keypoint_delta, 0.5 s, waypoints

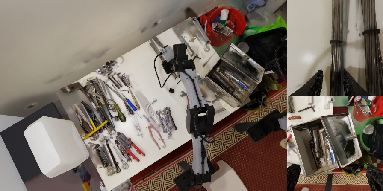R 535 726 289, -24 90 36, 85 1 53, 94. L 124 1009 377, -30 88 38, 83 4 56, 30. Camera 1032, 0 98 19, 100 0 0

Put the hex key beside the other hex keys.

R500500500 L531404484586498494569499561
